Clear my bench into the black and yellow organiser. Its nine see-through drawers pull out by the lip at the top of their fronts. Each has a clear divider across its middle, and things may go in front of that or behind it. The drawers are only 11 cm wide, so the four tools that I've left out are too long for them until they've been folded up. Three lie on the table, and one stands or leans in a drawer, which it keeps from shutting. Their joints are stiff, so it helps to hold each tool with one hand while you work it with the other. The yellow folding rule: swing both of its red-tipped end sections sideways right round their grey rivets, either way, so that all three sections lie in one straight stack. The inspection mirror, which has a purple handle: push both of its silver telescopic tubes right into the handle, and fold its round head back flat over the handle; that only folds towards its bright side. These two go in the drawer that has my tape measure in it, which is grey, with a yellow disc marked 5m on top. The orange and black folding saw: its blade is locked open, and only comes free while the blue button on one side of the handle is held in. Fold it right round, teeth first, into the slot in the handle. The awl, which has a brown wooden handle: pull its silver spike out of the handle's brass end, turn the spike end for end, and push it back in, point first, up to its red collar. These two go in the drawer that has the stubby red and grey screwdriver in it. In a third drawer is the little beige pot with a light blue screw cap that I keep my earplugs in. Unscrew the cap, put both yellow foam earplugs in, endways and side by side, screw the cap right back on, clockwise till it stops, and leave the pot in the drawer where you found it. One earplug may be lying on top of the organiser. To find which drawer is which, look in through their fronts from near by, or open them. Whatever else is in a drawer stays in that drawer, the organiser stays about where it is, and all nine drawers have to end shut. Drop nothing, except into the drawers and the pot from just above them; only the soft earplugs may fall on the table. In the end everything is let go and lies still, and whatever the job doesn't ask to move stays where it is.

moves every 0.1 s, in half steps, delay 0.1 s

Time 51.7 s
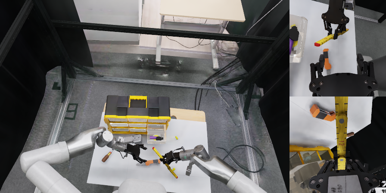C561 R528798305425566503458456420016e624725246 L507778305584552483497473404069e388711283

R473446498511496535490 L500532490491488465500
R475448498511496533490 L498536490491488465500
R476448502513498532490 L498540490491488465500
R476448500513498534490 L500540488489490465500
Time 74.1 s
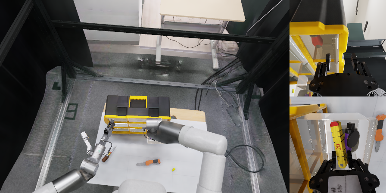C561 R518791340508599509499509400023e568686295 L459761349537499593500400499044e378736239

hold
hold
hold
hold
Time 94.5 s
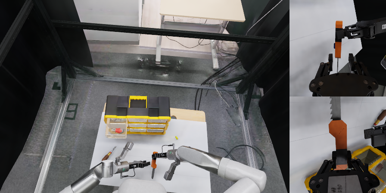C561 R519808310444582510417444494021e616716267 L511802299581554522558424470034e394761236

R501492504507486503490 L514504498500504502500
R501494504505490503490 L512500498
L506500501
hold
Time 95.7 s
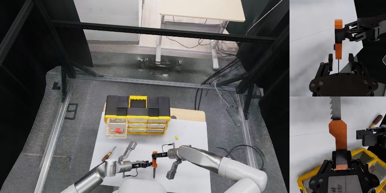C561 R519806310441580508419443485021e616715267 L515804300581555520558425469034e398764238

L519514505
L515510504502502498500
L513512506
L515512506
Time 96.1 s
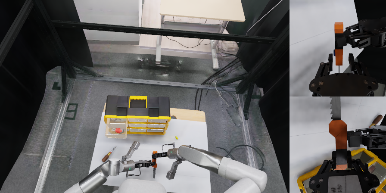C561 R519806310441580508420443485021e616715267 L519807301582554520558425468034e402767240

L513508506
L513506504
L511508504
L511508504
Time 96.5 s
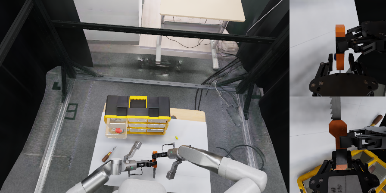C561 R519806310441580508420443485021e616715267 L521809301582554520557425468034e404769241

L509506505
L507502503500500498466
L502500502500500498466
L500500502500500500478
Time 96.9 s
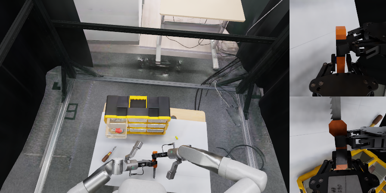C561 R519806310441580508420443485021e616715267 L523810302582554519557424468020e405770242

L500498502500500500485
L500498500500500500485
L500498500500500500485
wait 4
R502502500500500500514
R502502500500500500512
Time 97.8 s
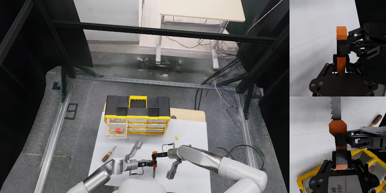C561 R519806310441580508420442485021e616715267 L523810302582554519557425468016e405770242

R500502500500500500510
hold
hold
hold
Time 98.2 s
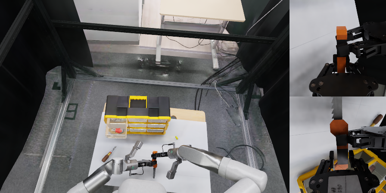C561 R519806311441580509419443485032e616715266 L523810302582554519557424468016e405770242

hold
R509486493500500498500
R521470489
R536470482
R547482478
R532504457
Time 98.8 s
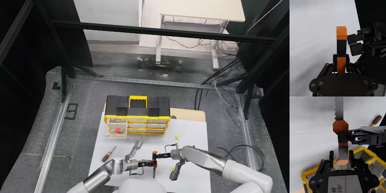C561 R524803308442581509419444484032e619713262 L523810302582554519557424468016e405770242

R511520440
R497526430
R481520432498502502468
R464512435500502502468e504522485
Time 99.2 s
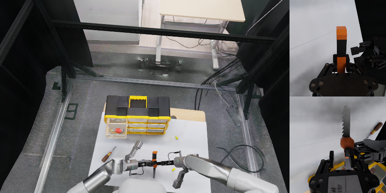C561 R527806298442581510419444485026e623714254 L523810302582554519557424468016e405770242

R460510435498498500480
R452514441
R447520447
R459518456
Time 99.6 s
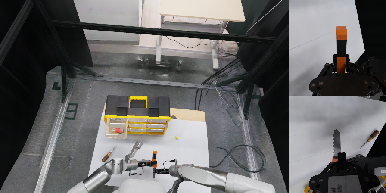C561 R519809287443581511418444485000e622718255 L523810302582554519557424468016e405770242

R467526481
R470536503
R499540504e491526507
R527536502e507514479
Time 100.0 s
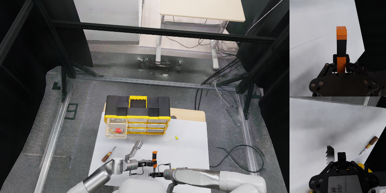C561 R513815284442581509419444485000e619723260 L523810302582554519557424468016e405770242

R546534507
R551532514
R552528524
R550524533
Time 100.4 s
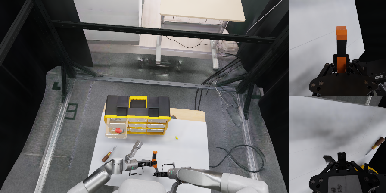C561 R521822286442581509419443484000e620724256 L523810302582554519557424468016e405770242

R544514548
R539506555
R526492563
R516484564
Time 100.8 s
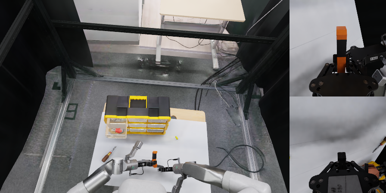C561 R528824293442581508419444485000e621723256 L523810302582554519557424468016e405770242

R507476568
R502474566
R492466564e491502518
R485462561e489502520
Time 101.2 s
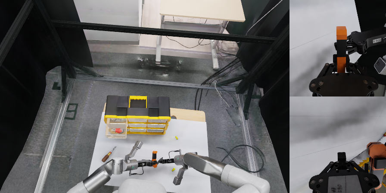C561 R531821306443581508418444485000e619721260 L523810302582554519557424468016e405770242

R472462539
R462464518
R460468502
R465474497
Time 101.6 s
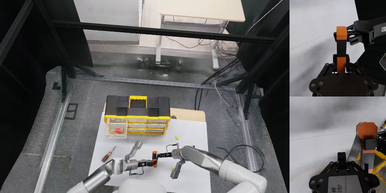C561 R526814312443582509418444486000e617721263 L523810302582554519557424468016e405770242

R481486497
R490492498
R496494499
R496496499
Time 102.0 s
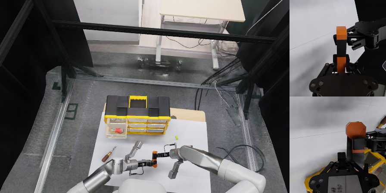C561 R523812312443581509418444485000e617721264 L523810302582554519557424468016e405770242

R496496501
R496496501
R496496501
R498496500
R498496500
R498496500
R498496500
R498496500
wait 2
R523482494
R547468491
R559456491
R557452487
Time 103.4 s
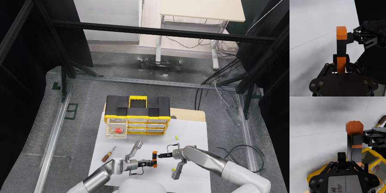C561 R528808310442581508419443485000e620718260 L523810302582554519557424468016e405770242

R533468493
R512488500 L489474506509510503490
L477448510515520506490
L476444518517518505490
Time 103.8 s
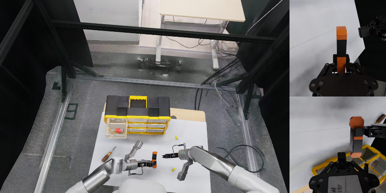C561 R533802309442581509419444485000e623715253 L521807301582555516556426463016e404769243

L475442520517518505490
L472436516517524507490
L477444522517518505490
L477442522519518505490
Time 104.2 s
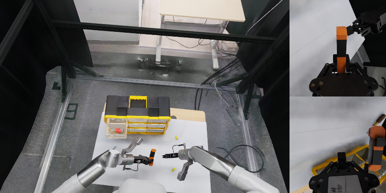C561 R533802309442581509419444485000e623715253 L517797304582557510553433447016e399764251

L474438516519524505490
L477442520517518505490
L475444520517518505490e472450551
L474436516519522507490e467438558
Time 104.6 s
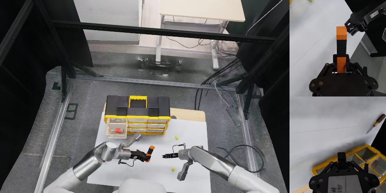C561 R534802309442581509419444485000e623715253 L512786306581559504546441434016e396758258

L475448520517518507490
L478446516517520505490
L472440514517524507490
L475448520515516506490e480440540
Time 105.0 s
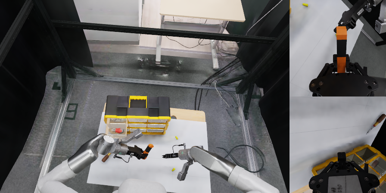C561 R534803309442581509419444485000e623715253 L508777307579562499538450423016e392750266

L475444524517516505490e478432538
L468442517520522509490
L477448520517518507490
L476448518515518506490
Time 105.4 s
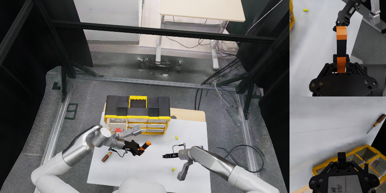C561 R534803309442581509419444485000e623715253 L503766310575566494528461412016e388739273

L472440516517522507490e488426528
L477446520517518505490e485426523
L463474532515512518490
L445494539511512529490
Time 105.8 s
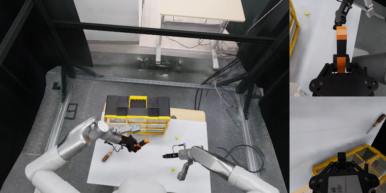C561 R534803309442581509419444485000e623715253 L497755312570571491516472405016e387726278

L441494548511512533490
L441494548511512533490
L442494545513512532490e509412521
L440494546513512532490e513410516
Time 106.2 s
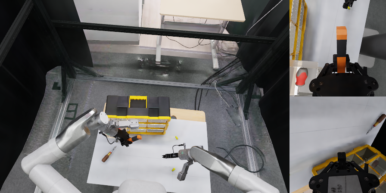C561 R534803309442581509419444485000e623715253 L485756320551585490512482402016e388714283

L436494546513512534490
L439494548511512535490
L446494543511512531490
L455494535508510525490
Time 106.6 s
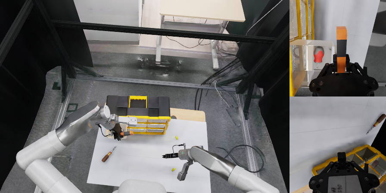C561 R534803309442581509419444485000e623715253 L473755329529596494506492401016e391699286

L462496528507508521490
L476496518506504513490
L482496515504504512490
L482498515504504512490e516460498
